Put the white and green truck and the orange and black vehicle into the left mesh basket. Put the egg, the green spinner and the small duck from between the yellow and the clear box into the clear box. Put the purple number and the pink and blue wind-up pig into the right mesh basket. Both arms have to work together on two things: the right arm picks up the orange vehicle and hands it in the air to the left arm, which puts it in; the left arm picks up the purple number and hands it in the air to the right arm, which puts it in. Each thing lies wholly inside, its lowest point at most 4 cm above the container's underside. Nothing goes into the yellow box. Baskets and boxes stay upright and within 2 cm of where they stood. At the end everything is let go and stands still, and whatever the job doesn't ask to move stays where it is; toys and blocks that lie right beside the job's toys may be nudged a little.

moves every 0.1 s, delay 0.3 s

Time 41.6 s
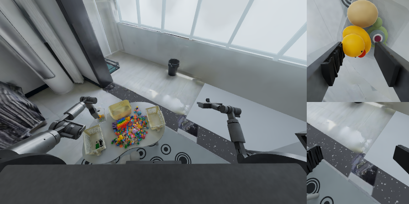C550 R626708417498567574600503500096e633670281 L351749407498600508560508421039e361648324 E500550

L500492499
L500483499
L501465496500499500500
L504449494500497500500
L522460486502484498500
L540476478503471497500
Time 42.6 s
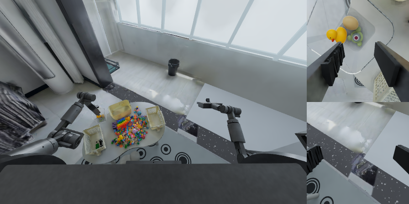C550 R626708417498567574600503500096e633670281 L363728400498599511583507444041e362657312 E500550

L550503475504465496500
L550505474503465496500
L538525484502475497500
L525544494502484498500
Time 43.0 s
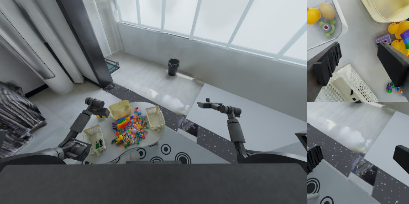C550 R626708417498567574600503500096e633670281 L384728390497599516600504496048e377666299 E500550

L511537498500492499500
L502525500
L499511502
L499502500
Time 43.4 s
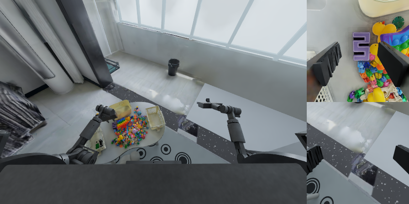C550 R626708417498567574600503500096e633670281 L397740384495598518596500529048e389668291 E500550

hold
hold
hold
L500511503502500500500
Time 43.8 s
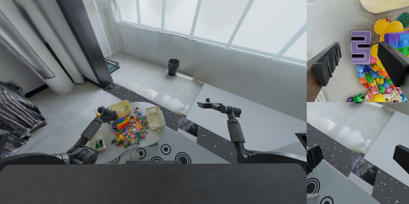C550 R626708417498567574600503500096e633670281 L397744385495598517595500530048e390668292 E500550

L500521505504500501500
L499525504
L499526504
L499520505
L499514503
L499506502500500500477
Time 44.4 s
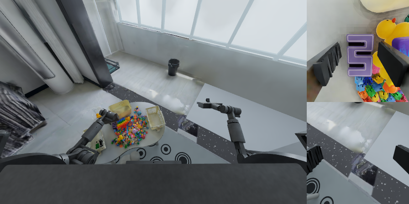C550 R626708417498567574600503500096e633670281 L397754387494598521595499530048e389668292 E500550

L499501501500500500477
L500500500500500500487
L500500500500500500487
L500500500500500500487
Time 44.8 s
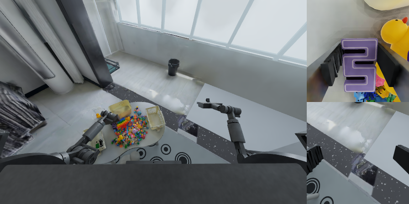C550 R626708417498567574600503500096e633671281 L397757388494598521595500530039e389668294 E500550

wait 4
R493500497500498500500 L500492500
R486500494500495500500 L500483500
R470500488500490500500 L501465500
R458500482501486500500 L501449500
R450501478501483500500 L519450499501503496490
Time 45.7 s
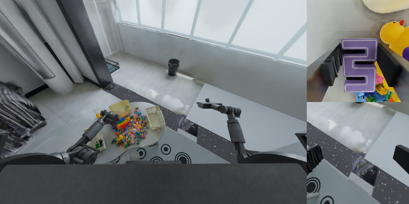C550 R624708416496567574600503502096e633671280 L397755388494598521595500530039e389668294 E500550

R447501477500481500500 L537455498501505492490
R446500477501480500500 L552471496501506488490
R446500476501480499500 L561485496501507486490
R447501476500481499500 L564489494501508486490
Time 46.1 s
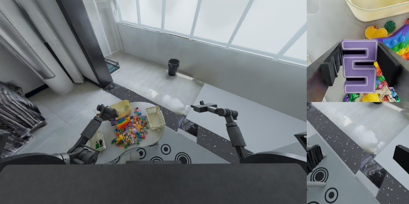C550 R602708407477566571596503528096e635672275 L404733387500598521596494527039e393668292 E500550

R446500477501481500500 L564489495501508485490
R446500477501480500500 L564489495501507485490
R446500476501480500500 L563489495501507485490
R446500477501480500500 L564489494501508485490
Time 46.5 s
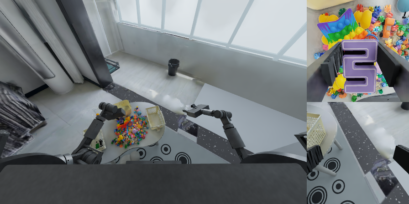C550 R581708398459565564585502552096e637672275 L428728385521596521595475517039e399667291 E500550

R446500477500480500500 L563489494501508485490
R446499477501480500500 L563489494501508485490
R445499477501480500500 L563489495501508485490e508495506
R445499477501481500500 L564489494501508486490e506494509
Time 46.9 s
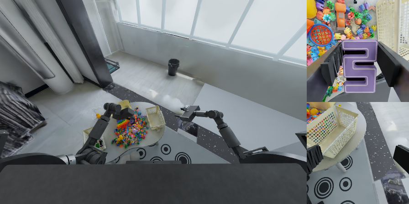C550 R557708388442565549565501576096e634671278 L456723382544588519589454506039e407665290 E500550

R445498477501481501500 L561490494501508486490
R448499478500482501500 L560489495501507486490
R452499480501484500500 L557489495501506487490
R466498486501489500500 L540492496500505491490
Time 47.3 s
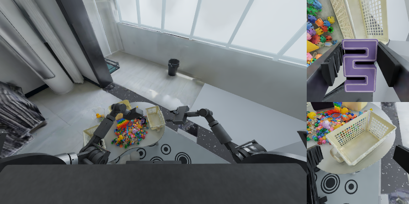C550 R534708378430564530540500592096e627670286 L483718380565575513576435495039e412663292 E500550

R479498492500493500500 L524495498500503495490e499495511
R491500497500497500500 L512497500e495499507
R497500499
hold
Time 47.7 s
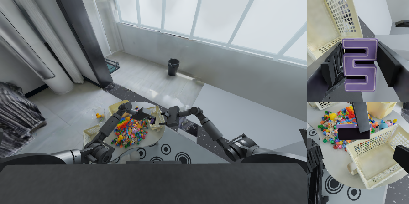C550 R517708371425564516520500598096e618669292 L504715378577563508564424489039e417659296 E500550

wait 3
B501504506
B501509511
B501514517
B502518519
B502520522
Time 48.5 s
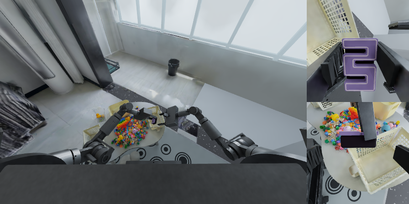C550 R515707370425564515519500598096e616668293 L505714378578562507563423489039e416659297 E500550

B502521523
B501521523
B501521523
B501521523
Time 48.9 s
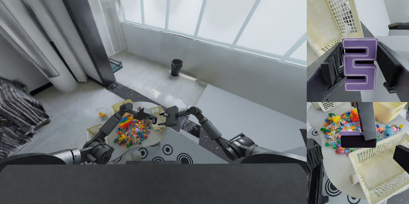C550 R517703366424564514517500598096e620664290 L507710373578562509563423489039e419654291 E500550

B501521523
B501521523
B501521523
B501521523
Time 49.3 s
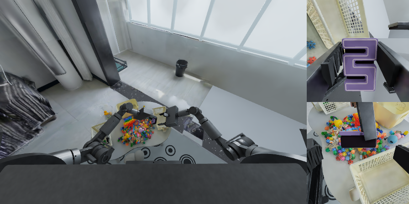C550 R508703368424564513517500599096e611664293 L498710375578562509563423490039e410655293 E500550

B501521523
B502521523
B502521524
B502521524
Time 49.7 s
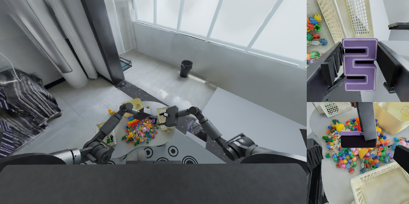C550 R512703368424564513517500599096e615664293 L502710376578562509563423490039e414655294 E500550

B502521523
B501521523
B501521523
B501521523
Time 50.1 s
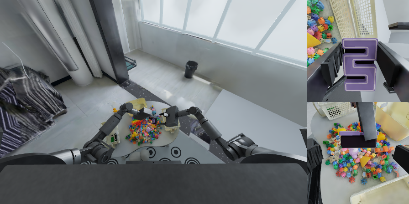C551 R513705364424564513517500599096e617666288 L503712371578562509563423490039e416656289 E500550

B501521524
B503521523
B504522523
B505522523
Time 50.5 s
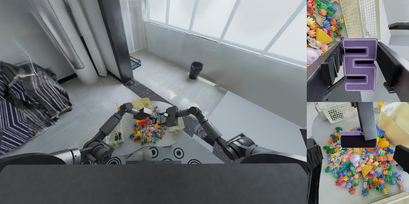C550 R511706372424564514518500598096e614666295 L502712379578562508563423489039e413657298 E500550

B505522523
B505522523
B505522523
B505522523
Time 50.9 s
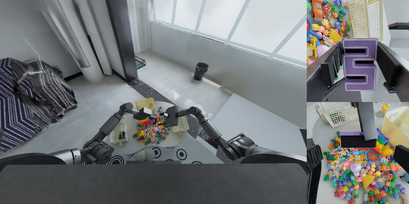C551 R511705365424564513517500599096e614666289 L501712372578562509563423490039e413656290 E500550

B506522523
B506522523
B506522523
B506522522
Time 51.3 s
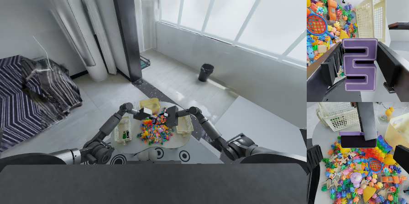C551 R508703366424564513516500599096e612664291 L498710373578562509563423490039e411655291 E500550

B505522522
B505521523
B505521523
B506521523
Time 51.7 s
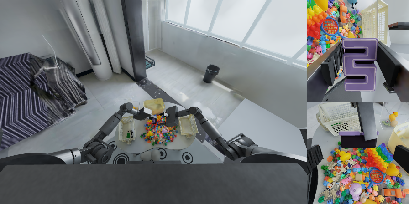C551 R510705366424564513516500599096e614665291 L500711373578562509563423490039e413656291 E500550

B506522523
B506522522
B506522522
B506522522
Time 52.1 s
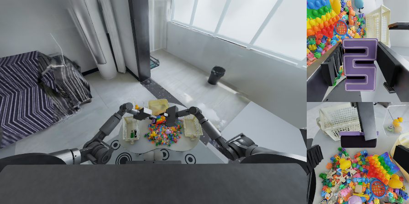C550 R509703367424564514518500598096e612664291 L500710375578562508563423489039e411654293 E500550

B506522523
B506522523
B506522523
B505517517
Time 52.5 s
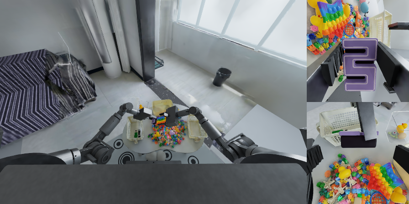C550 R512703368424564513517500598096e615664293 L502710376578562509563423490039e414654294 E500550

B504512512
B502507507
hold
hold
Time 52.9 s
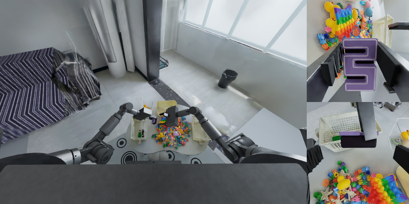C550 R509703368425564515519500598096e612664290 L500710375578562507563423489039e411654295 E500550

hold
hold
R494506502
R488511504
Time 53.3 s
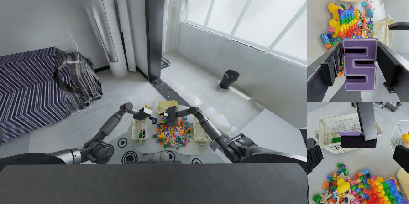C550 R513699367424564514518500598096e615659291 L504705374578562508563423489039e415650293 E500550

R482515504
R478519504
R480516503
R484512502
R492506501500500500460
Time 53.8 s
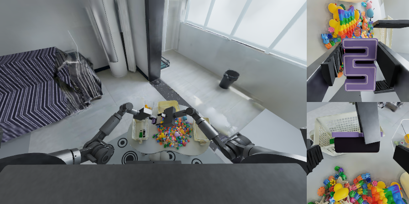C550 R508704368424564514518500598096e611658292 L504705374578562508563423489039e415650293 E500550

R498501500500500500460
R500500500500500500475
R500500500500500500481
R500500500500500500481
